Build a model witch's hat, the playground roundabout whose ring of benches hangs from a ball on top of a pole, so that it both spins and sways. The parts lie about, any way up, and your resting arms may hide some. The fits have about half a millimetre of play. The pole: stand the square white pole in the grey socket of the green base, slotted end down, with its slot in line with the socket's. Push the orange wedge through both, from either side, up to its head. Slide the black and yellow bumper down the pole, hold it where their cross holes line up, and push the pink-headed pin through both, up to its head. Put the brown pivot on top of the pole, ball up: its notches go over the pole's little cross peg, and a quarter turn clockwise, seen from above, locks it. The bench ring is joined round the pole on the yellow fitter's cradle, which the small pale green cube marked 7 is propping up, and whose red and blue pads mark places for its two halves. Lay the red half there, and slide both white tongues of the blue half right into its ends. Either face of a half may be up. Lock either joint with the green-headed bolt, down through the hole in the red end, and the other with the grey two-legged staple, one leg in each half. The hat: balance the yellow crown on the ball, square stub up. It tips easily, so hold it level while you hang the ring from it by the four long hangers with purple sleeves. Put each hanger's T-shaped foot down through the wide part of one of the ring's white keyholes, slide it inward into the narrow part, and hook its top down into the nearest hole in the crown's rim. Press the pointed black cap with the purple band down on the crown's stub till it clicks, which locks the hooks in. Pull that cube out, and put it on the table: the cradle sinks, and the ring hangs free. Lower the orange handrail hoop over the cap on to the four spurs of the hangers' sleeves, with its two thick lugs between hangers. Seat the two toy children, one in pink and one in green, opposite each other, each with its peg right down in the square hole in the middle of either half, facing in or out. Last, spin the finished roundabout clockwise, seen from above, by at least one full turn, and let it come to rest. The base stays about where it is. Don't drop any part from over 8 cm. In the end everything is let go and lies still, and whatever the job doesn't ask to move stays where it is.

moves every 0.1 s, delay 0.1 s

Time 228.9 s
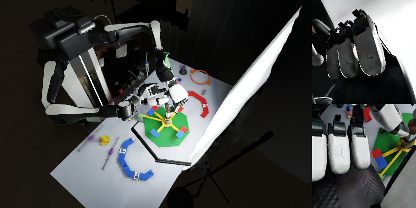C556 R511673387594533488504457410090 L517698377449561440575498434021

hold
hold
L502501502500503500490
L503501504500507500490
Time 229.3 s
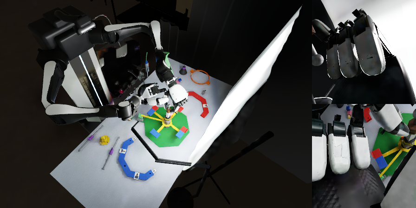C556 R511673387594533488504457410090 L517698377448561441574498433021

L501500501499509501490
L499500497499511502490
L499500497499507502490
L501499497499505502490
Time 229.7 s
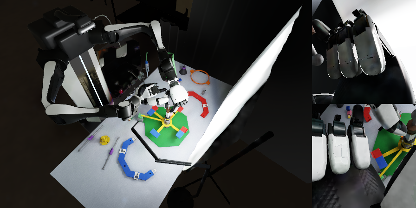C556 R511673387594533488504457410090 L517698377441562448564498424021

L501500499500508500490
L500500499500508502490
L500500499500507503490
L500500499500508503490
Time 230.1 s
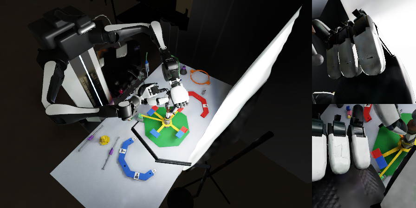C556 R511673387594533488504457410090 L517698377435562456555498416021

L501500499500510502490
L500500499500513502490
L500500498500515502490
L501500498501516502490
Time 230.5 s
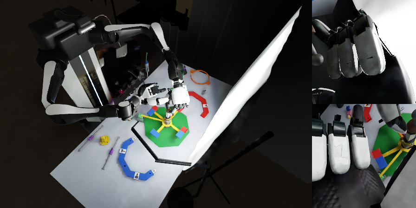C556 R511673387594533488504457410090 L517698377428562468539497408021

L501500498501517502490
L500500498500518502490
L500500498500518501490
L501500498501518501490
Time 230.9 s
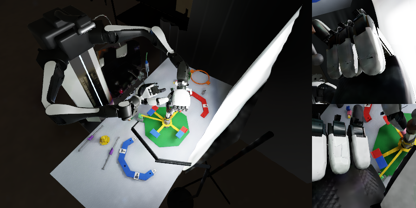C556 R511673387594533488504457410090 L517698378422562487515498401021

L500500497501518501490
L500500496501518501490
L499500496501519501490
L499500496501511500490
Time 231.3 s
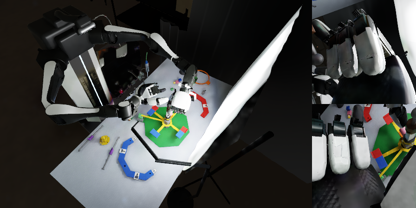C556 R511673387594533488504457410090 L517698378421561507489498401021

L498500496500504500490
L498500497
hold
hold
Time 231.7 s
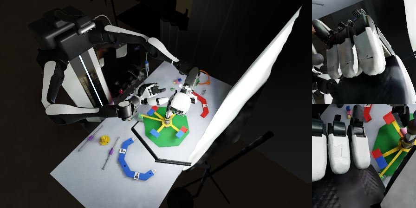C556 R511673387594533488504457410090 L517698377422562513482498402021

R500501500 L500500500500500500522
L499500499500500500522
R500504501501505500490 L500500499500500500518
R500506502501510499490 L500500500500500500511
R501504504503514498486 L503485500500499500508
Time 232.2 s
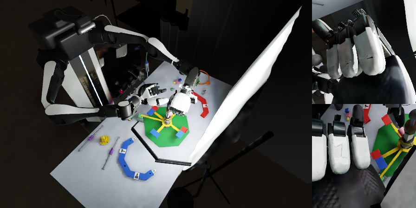C556 R512673386593532484499458409088 L517698377422562513482498402031

R502501507504516499489 L506471500500499500506
R504496508505514498487 L517467500496495499505
R506492511506511497491 L527472501494491498500
R507494509505509498495 L527481504495490498500
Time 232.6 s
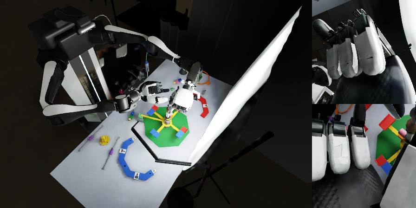C556 R513673387588533467479464409073 L520689377422562509485496401033

R507498506504508497493 L523477507496492497500
R506502504505509496494 L519470509495495496500
R506505502506509497500 L514465507493496496500
R503510501506509497492 L509464508495497497500
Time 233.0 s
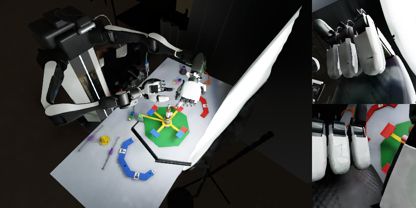C556 R516672386584532457465471411066 L528680378425566499494491401033

R500513499505510497493 L506464511496498498500
R498517498505511498495 L505461512495498499500
R498513502503506499500 L503475508497499499500
R497512504504507498493 L502491504
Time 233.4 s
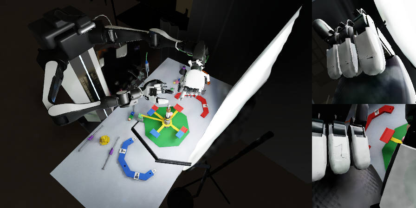C556 R516676384579532447452479415060 L530666381426567492497485401033

R495513504506512496493 L501500502
R497516502508515494489
R500518503508514494492
R504521500506514496492
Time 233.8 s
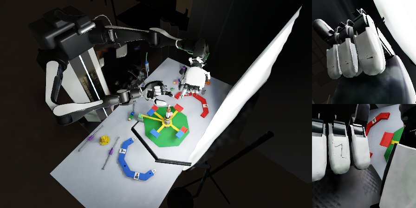C556 R515680382570532437436490424050 L530665382427568492497485401033

R505523498505513498495
R505521497505510498500
R504517498503507499500
R502514499501506500500
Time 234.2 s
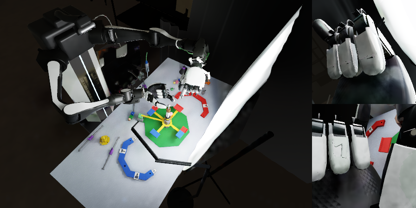C556 R517686380561534428424498435045 L530665382427568492497485401033

R502512499500505500500
R501510499500504500500
R501510499501504500500
R501509499501504500500
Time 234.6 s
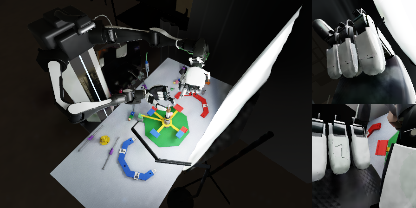C556 R517690379556533424420499440045 L530665382427568492497485401033

R501509499500503500500
R501508499500503500500
R500506500
R500503502
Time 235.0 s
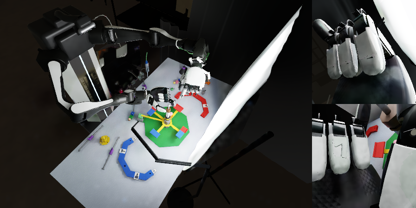C556 R517692377552534422417499444045 L530665382427568492497485401033

R500502503
R500502501
hold
hold
hold
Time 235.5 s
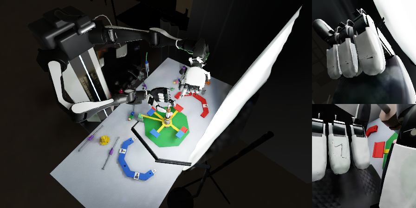C556 R518693378552534422417499444045 L530665382427568492497485401033

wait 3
R500504500501500500500
R500508500
R499507500
R500507500500501500494
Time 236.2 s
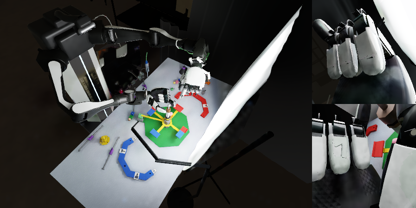C556 R517695378552534422417499445045 L530665382427568492497485401033

R500507500500501500494
R500508501
R500509501
R500508501
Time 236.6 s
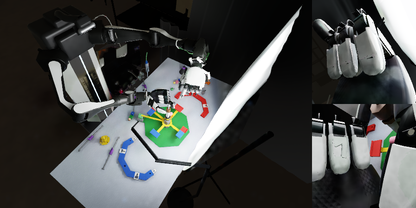C556 R517697378551534421416499445040 L530665382427568492497485401033

R500505500
R500502501
R500500501500499500462
R500500501500499500462
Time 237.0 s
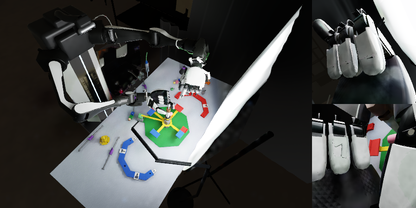C556 R517699378551535421416499445033 L530665382427568492497485401033

R500499499500500500479
R500500500500500500481
R500499500500500500481
R500499500500500500481
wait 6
R500500500500504500490
R500500500500508500490
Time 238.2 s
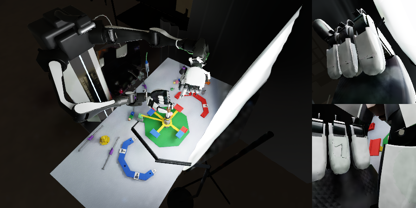C556 R517699378551534421416499446023 L530665382427568492497485401033

R501501502501513500490
R501500503501517499490
R501500504502519499490
R502500506502519499490
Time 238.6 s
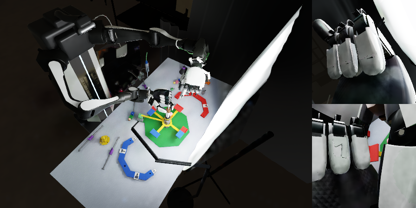C556 R517699377536534413408499462023 L530665382427568492497485401033

R502500506501520499490
R502500506500520499490
R501500507501520500490
R501500507501521500490
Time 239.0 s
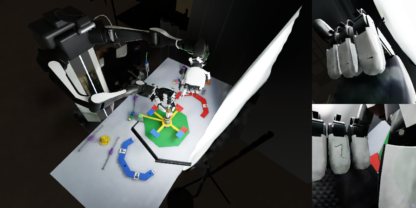C556 R517699377511534407401499488023 L530665382427568492497485401033

R502500507501513499490
R502499506500504499490
R501499503
hold
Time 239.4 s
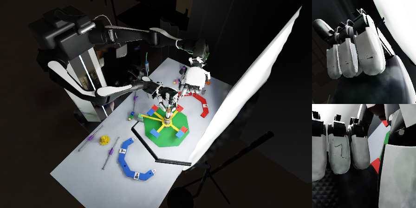C556 R518699378497535406400500503023 L530665382427568492497485401033

hold
R500500501500500500521
R500500501500500500521
R500500501500500500517 L508510509499496501494
R500500500500500500510 L516519517498492501494
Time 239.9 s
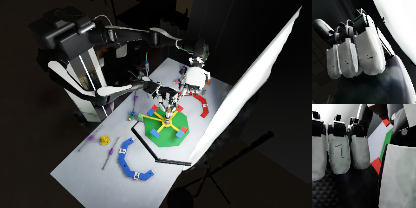C556 R518699378497535406400499503029 L530665382427568491497485401033

R500492506500500500508 L520531518501487502491
R500483512500500500506 L519537514504484502493
R500482513500499499505 L513531508504488501495
R494483517501496499505 L508530501504489500494
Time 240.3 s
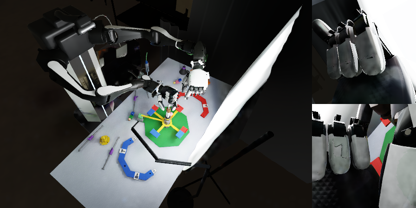C556 R517697379496535406400499504034 L538676387428566481514487402028

R486486518501494499500 L505533494505488501495
R484489516501493499500 L503531493505489501500
R477500506504496498500 L502532494505489501495
R470510498508499497500 L501535493506488501500
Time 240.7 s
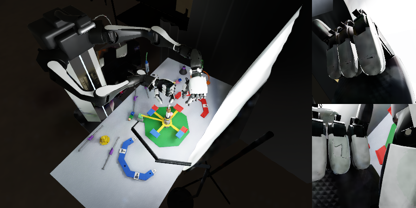C556 R513692388504536407400500496034 L539688385430566474529493405024

R470512495507500497500 L502534496506489500500
R470513487504500500500 L500533500505489500494
R468513480502500502500 L499535502504488501495
R472509478502500502500 L499531504503489501500
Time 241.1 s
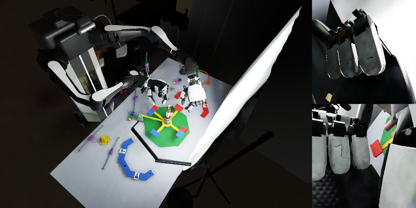C556 R502695387506544410400504495035 L539701383433567467545500411018

R472507475500501500500 L495530510501489498493
R470504474498502497500 L491530515500488496493
R471505476498503498500 L489527517500489497495
R482505484 L487528514499489496490
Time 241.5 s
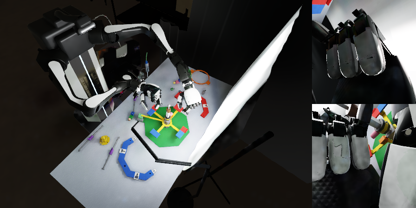C556 R492697379507543410400506495035 L537713386441568457559501419011

R493502492 L486529509497488495491
R499500497 L484528507498490496500
L487517504499495498500
L490514501499495499500
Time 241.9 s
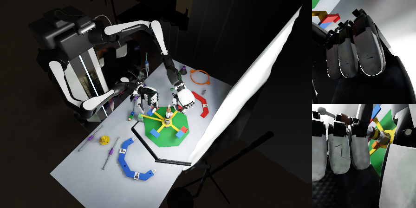C556 R489698376504543410400505498035 L532723389451570448570496429000

L493514501498494500500
L493514501498495500500
L492513501500497499500
L493510500500497500500
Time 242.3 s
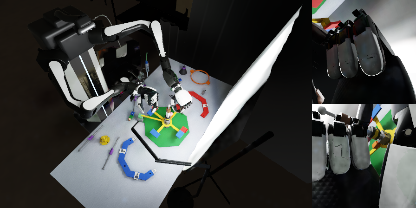C556 R489698376504543410400505498035 L532727391456569442575493435000

L493509499499497501500
L494509499
L494509500499498500500
L494508500499497500500
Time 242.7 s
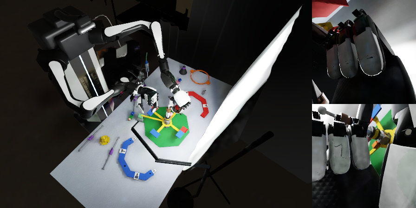C556 R489698376504543410400505497035 L530730391459568440578493438000

L495506500
L496504499
L498502499
L498501499
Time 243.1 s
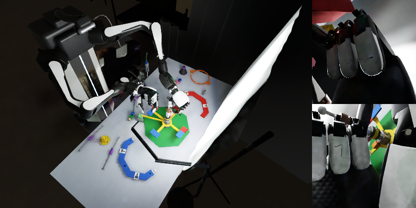C556 R489698376504543410400505497035 L529732391460568439579492439000

hold
hold
hold
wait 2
L498500498
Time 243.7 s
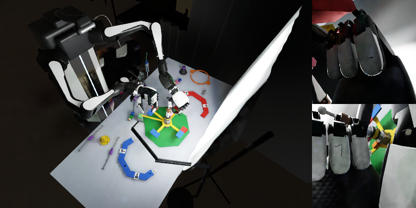C556 R489698376504543410400505497035 L529732391460568439579492439000

L497499496
L495499493
L495499493
L495498493
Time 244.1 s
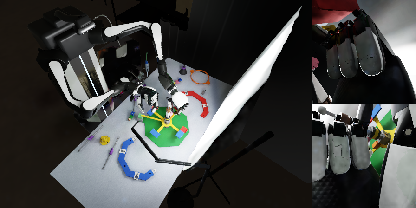C556 R489698376504543410400505497035 L528733390460568439579493439000

L495499493
L494499493
L495499495
L496499496
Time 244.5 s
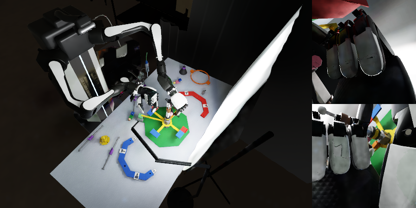C556 R489698376504543410400505497035 L526733388460569439579492439000

L497499495
L496499495
L495499494
L494499493
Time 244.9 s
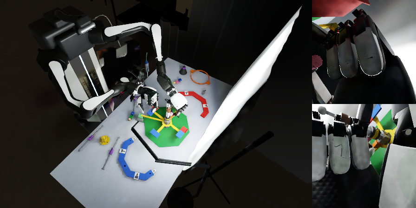C556 R489698376504543410400505497035 L526733388461569439579492440000

L493499492
L500500500500500500500
hold
hold
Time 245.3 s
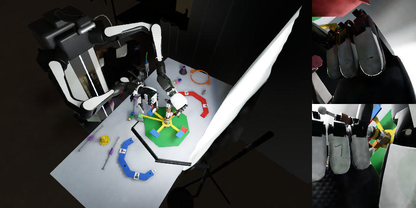C556 R489698376504543410400505497035 L526733388461569439580492440000

hold
hold
L501501500
L502503501
L499502499
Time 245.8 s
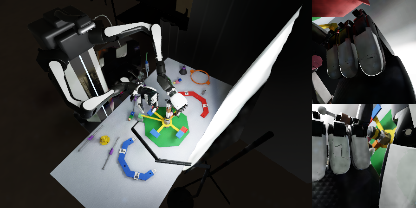C556 R489698376504543410400505497035 L526733388461569439580492440000

L497500496
L496499496
L496498496
L496497495
